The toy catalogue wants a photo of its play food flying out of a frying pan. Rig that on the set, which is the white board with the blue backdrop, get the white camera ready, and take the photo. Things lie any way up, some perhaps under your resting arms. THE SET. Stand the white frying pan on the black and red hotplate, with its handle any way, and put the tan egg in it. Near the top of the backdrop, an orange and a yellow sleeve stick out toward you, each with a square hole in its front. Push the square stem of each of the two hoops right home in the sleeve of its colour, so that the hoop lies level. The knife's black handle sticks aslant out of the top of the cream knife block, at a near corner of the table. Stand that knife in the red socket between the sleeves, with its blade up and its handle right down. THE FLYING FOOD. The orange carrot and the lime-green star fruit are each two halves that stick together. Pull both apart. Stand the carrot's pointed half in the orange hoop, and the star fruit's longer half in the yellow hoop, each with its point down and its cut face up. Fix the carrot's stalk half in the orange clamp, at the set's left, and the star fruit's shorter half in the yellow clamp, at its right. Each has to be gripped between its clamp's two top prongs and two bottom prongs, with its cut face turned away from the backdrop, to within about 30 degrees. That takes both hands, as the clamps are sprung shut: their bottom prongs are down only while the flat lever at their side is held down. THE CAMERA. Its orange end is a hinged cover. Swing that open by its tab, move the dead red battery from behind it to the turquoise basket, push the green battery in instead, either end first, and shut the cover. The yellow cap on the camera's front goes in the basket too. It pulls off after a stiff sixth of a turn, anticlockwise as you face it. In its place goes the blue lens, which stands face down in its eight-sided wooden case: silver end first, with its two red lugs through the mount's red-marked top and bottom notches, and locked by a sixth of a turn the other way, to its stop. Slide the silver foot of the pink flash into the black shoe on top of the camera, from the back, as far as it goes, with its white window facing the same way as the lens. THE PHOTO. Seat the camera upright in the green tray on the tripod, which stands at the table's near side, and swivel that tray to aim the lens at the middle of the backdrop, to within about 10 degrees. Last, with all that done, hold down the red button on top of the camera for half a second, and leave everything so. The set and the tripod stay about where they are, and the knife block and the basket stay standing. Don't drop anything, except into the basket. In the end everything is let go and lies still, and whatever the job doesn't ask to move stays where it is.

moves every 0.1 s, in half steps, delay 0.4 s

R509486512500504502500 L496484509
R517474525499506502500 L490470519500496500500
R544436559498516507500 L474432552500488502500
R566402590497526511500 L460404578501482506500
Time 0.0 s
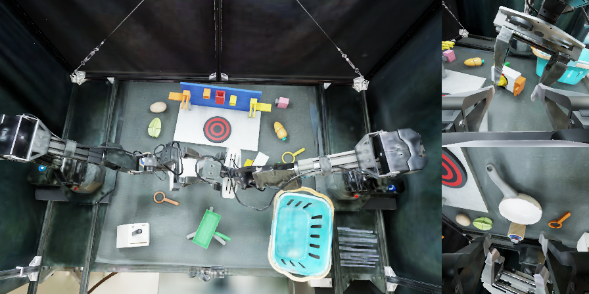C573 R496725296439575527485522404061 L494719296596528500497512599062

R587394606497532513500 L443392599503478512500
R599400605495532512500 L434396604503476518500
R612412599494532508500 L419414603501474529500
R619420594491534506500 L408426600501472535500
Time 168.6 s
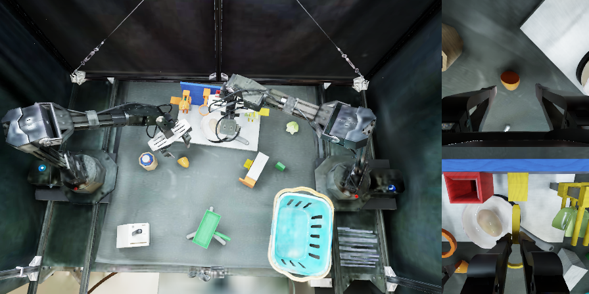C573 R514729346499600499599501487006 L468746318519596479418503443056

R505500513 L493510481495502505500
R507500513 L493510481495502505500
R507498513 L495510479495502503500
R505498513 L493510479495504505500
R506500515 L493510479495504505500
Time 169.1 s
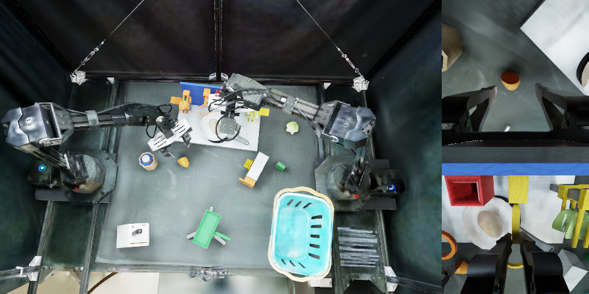C573 R514729347499600499599501487006 L467746318518596479418503443056

R507502513 L493510479493502506500
R507500513 L493510479493502506500
R506498515 L493510479493502506500
R507500513 L495510479495504503500
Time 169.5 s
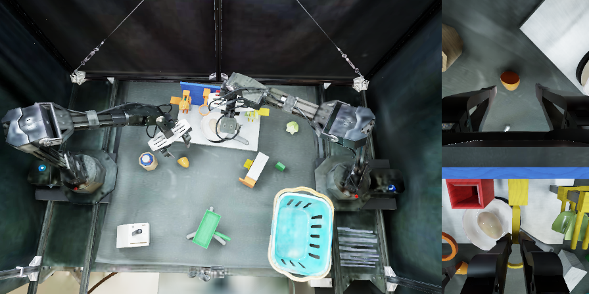C573 R514729347499600499599501487006 L468747318519596479418504443056

R507500513 L495510479495504503500
R507500513 L495510479495502503500
R507502513 L493510479495502505500
R505500513 L493510479495502505500
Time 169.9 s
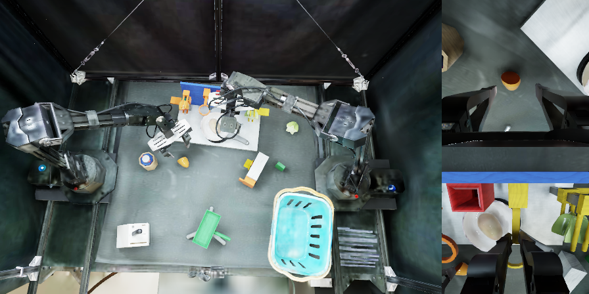C573 R514729348499600499599501487006 L467746318518596479418503444056

R508500515 L493510479493502506500
R508498515 L492510477493502506500
R505498513 L493510479495502505500
R505498513 L495510479495504505500
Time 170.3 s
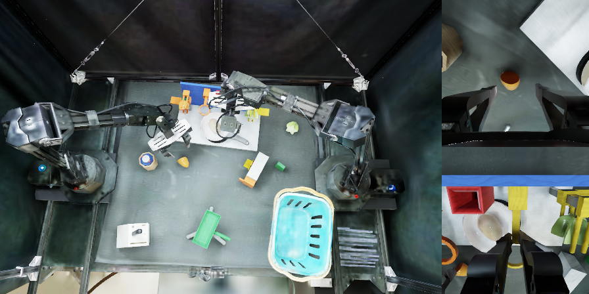C573 R514729349499600499599501487006 L468746318519596479418504444056

R506500515 L493510481495502505500
R506500515 L495508479495502505500
R506500515 L495510479495502505500
R506498515 L492510477493502506500
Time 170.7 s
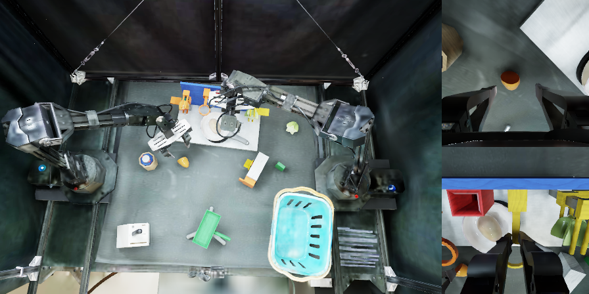C573 R514729349499600499599501487006 L468746318519596479417504444056

R506498515 L493510479493502506500
R506500517 L493510479495502505500
R506498517 L495510479495502503500
R508498516 L493510479493502506500
R508498516 L493510479495502505500
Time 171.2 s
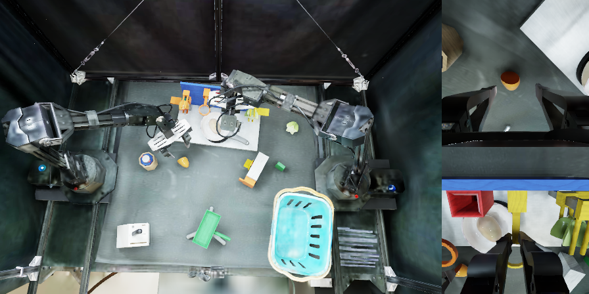C573 R514729349500600498599500487006 L468746318519596479418504443056

R509496518 L493510479495502505500
R511496518 L495510479495502505500
R510496516 L493510479493502506500
R511498518 L493510479493502506500
R507498513 L493510481495502505500
R507498511 L495510479495502503500
R507498513 L495510479495502503500
R508498515 L493510479495502505500
R500500500500500500494 L493510479493504506500
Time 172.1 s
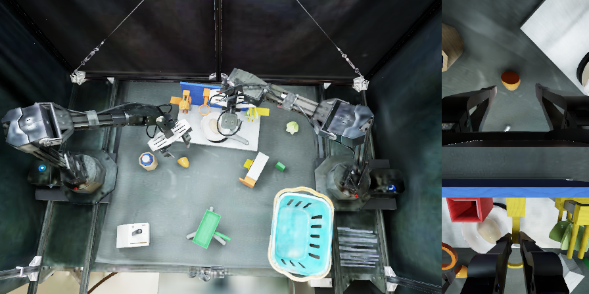C573 R515729350499600499599500487006 L467746318518596479418503443056

R500500500 L493510479493502506500
L493510479495502505500
L493510479495502505500
L493510479495502505500
L493510479493502506500
L493510479495502505500
L493510479495502505500
L495510479495502503500
L493510479493502506500
L493508479495502505500
L493510479495502505500
L495508479495502503500
L493510479493502506500
L491510480493502506500
L495508479495504503500
L495510481495504503500
L493510479495502505500
L493510479495502505500
L493508479495502505500
L493508479495502505500
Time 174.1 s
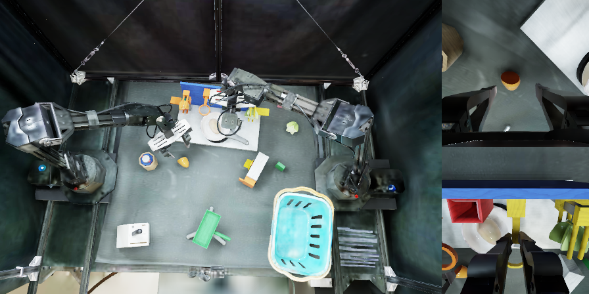C573 R515729351499600499599501487006 L468747317519596479417503444056

L493510479495502505500
L495510479495502503500
L495510479493502504500
L493510479493502506500
L493508479495504505500
L493510479495504505500
L493510479495502505500
L493510481495502505500
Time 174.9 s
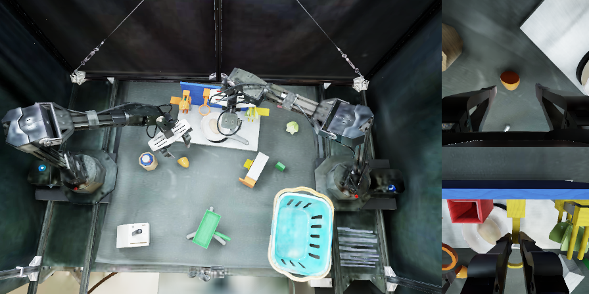C573 R515729351499600499599501487006 L468747318519596479418504443056

R500496500 L493510481495502505500
R500492502 L493510479495502505500
R503494503 L493510479493502506500
R507498504 L493510479493502506500
R508504506 L493510479495502505500
R507506504 L495508481495502503500
R503510503 L495508479495502503500
R500510502 L493510481495502505500
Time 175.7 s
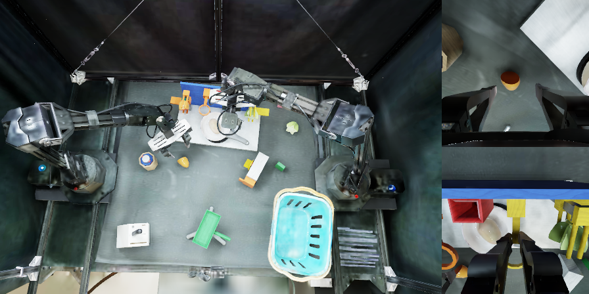C573 R515729351499600499599500487005 L467747318518596479418503444056

R497508503 L493510479495502505500
R495504503 L493510479495502505500
R497498503 L493510479495502505500
R499494504 L495508479495502503500
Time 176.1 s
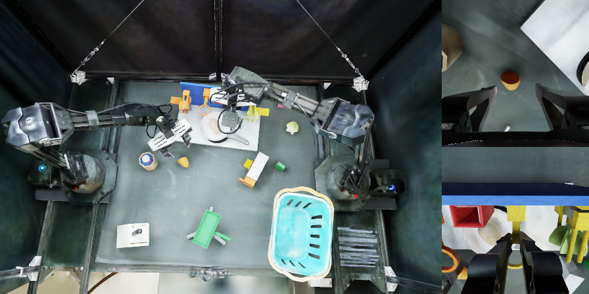C573 R515729352499600499599501487005 L468747318519596479418503443056

R505494505 L493510479493502506500
R507492504 L493510479493502506500
R505496503 L493508479495502505500
R505500503 L493510479495502505500
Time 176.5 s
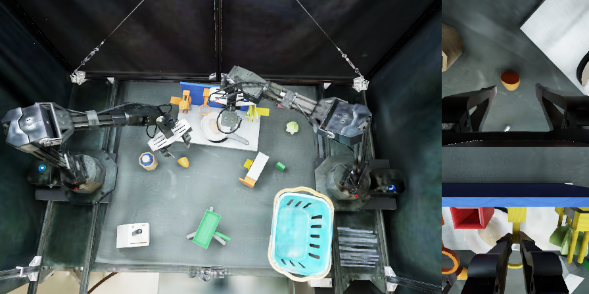C573 R515729353500600499599500487005 L468747318519596479418504443056

R507502504 L495510479495504503500
R507500504 L495508481495502503500
R507500502 L493510479493502506500
R506500499 L493510479495502505500
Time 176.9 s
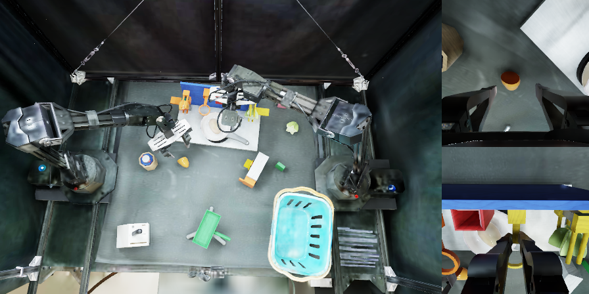C573 R515729353499600499599500487005 L467747318518596479418503443056

R504500501 L493510479495502505500
R505500503 L493510479495502505500
R505500503 L493510479495502505500
R505500503 L493510479493502506500
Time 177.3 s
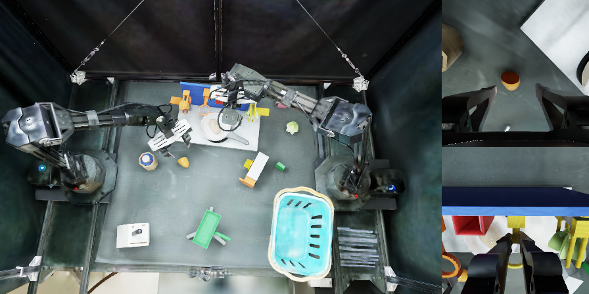C573 R515729354499600499599501487005 L468747318519596479418503443056

R505500505 L493508479493502506500
R506500507 L493510479495502505500
R500500500 L495508481495502503500
R500500500500500500495 L495510479495502503500
L495510481495502503500
L493510479495502505500
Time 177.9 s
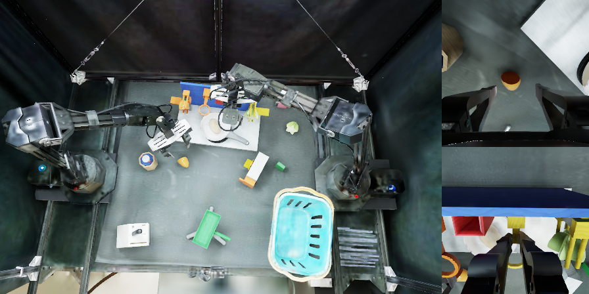C573 R515729354499600499599501488005 L467747317518596479418503444056

L493510479493502506500
L493508479495502505500
L493508479495502505500
L495510479495502505500
L493508479495502503500
L495508479495504503500
L493510479493504506500
L492510477493502506500
L493510479495502505500
L495508481495502503500
L495508479495502503500
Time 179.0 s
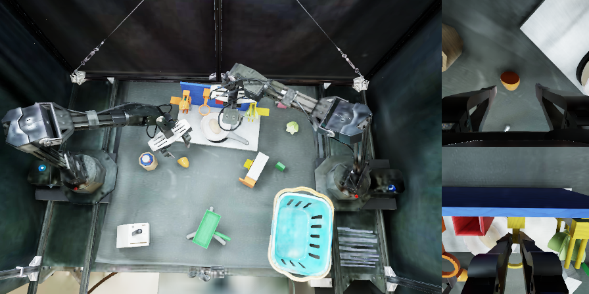C573 R515729354499600499599501488005 L468747318519596479418504443056

L495508479495502505500
L493508479495502505500
L493510479495502505500
L493510479495502505500
L493510479493502506500
L493510479493502506500
L495508481495502503500
L495508481495502503500
L495508479495502503500
L495508479495502503500
L493508479495502505500
L493510479495504505500
L493510479493504506500
L493510479495502505500
L494514475493502506500
L493518471493502506500
L492528467492502508500
L491536463492502508500
L491544463492502508500
L491546465493502506500
L494546468495502505500
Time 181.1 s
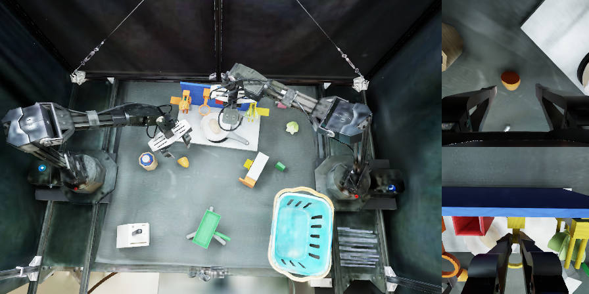C573 R515729355499600499599501488000 L468747317518596478418503443056

L494546468495502505500
L492542469493504506500
L493538471493504506500
L491530471493502506500
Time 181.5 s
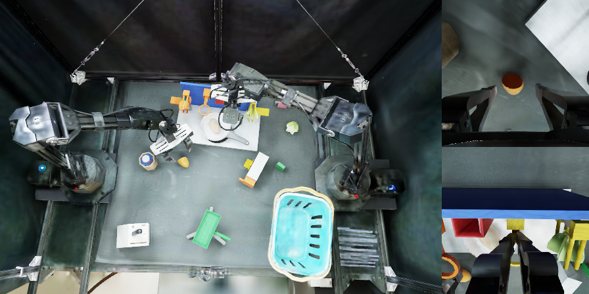C573 R516729355499600499599501487000 L468753315518596478418502443056

L489526472494502508500
L487520474496502507500
L488514476495502505500
L488512476495502505500
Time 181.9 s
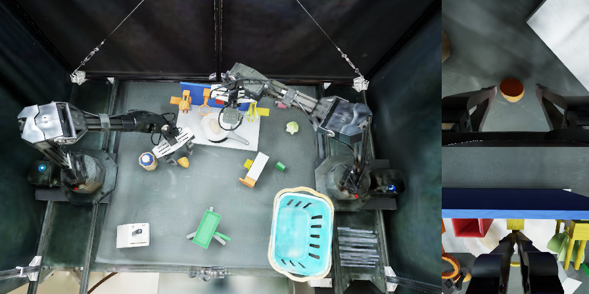C573 R516729355499600499599501487000 L469758314518596477418502443056

L486512477493502506500
L486512477495502505500
L488512476496502507500
L488512478496502507500
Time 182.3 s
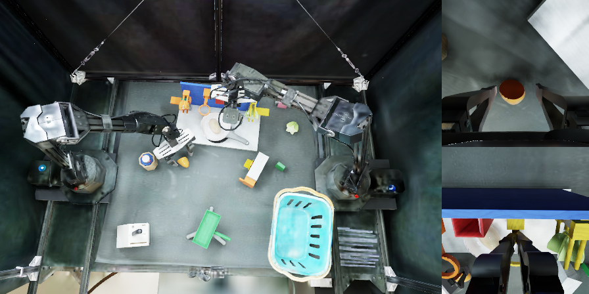C573 R516729355499600499599501487000 L469759313518596478418502443056

L488512476493504506500
L491510480495502505500
L489510480495502505500
L488510478493502506500
